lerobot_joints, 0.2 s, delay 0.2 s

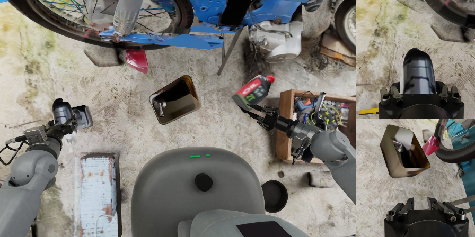R joints -76 28 10 109 -15 4 -27, 379 -192 243, 46 58 -67, 81 2 58, 27. L joints 110 -17 -38 -100 -88 16 -18, 340 528 189, 49 11 -86, 22 -97 0, 68. Camera 298 201 1021, 5 -13 -99, 0 -99 13
{"right_j1.pos": -75.9, "right_j2.pos": 28.4, "right_j3.pos": 10.5, "right_j4.pos": 109.3, "right_j5.pos": -15.5, "right_j6.pos": 3.9, "right_j7.pos": -26.6, "right_grip.pos": 28, "left_j1.pos": 110.2, "left_j2.pos": -17.4, "left_j3.pos": -37.8, "left_j4.pos": -100.0, "left_j5.pos": -87.5, "left_j6.pos": 16.4, "left_j7.pos": -18.0, "left_grip.pos": 70}

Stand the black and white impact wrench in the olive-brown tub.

{"right_j1.pos": -75.9, "right_j2.pos": 28.4, "right_j3.pos": 10.5, "right_j4.pos": 109.3, "right_j5.pos": -15.5, "right_j6.pos": 3.9, "right_j7.pos": -26.6, "right_grip.pos": 29, "left_j1.pos": 113.0, "left_j2.pos": -17.5, "left_j3.pos": -41.2, "left_j4.pos": -101.0, "left_j5.pos": -87.7, "left_j6.pos": 17.0, "left_j7.pos": -18.1, "left_grip.pos": 28}
